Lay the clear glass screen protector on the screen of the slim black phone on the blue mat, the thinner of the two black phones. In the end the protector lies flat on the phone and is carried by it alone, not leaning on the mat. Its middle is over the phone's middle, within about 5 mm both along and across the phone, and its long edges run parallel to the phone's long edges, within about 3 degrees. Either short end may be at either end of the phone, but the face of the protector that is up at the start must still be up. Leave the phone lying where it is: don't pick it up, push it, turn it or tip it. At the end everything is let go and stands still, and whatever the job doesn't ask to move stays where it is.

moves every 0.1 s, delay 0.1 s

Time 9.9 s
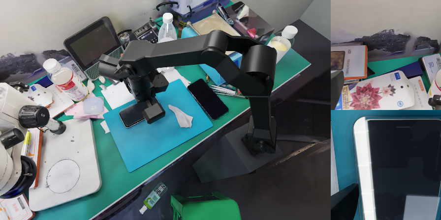C565 R483646318497600498553500415066 L400574302463555575589499545086

R500505498
R500504498
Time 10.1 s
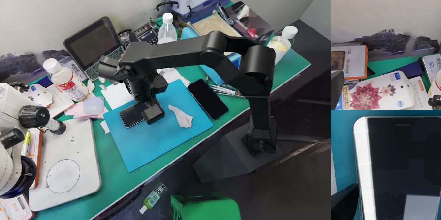C565 R483647317497600498553500415066 L400574302463555575589499545086

R500504499
R500504501
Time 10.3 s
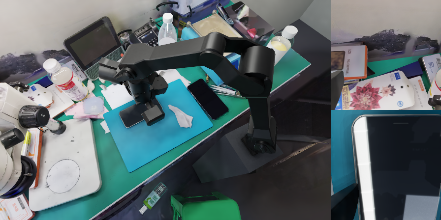C565 R482648317497600498553500415066 L400574302463555575589499545086

R501505501
R500505500
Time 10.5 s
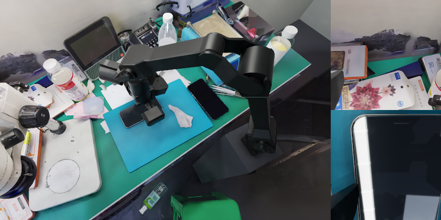C565 R483648317497600498553500415066 L400574302463555575589499545086

R500500500
hold
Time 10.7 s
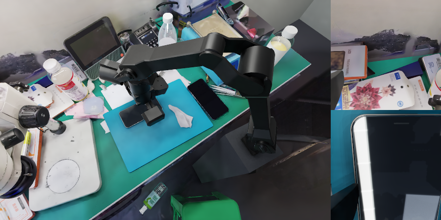C565 R483648317497600498553500415066 L400574302463555575589499545086

R500500500
hold
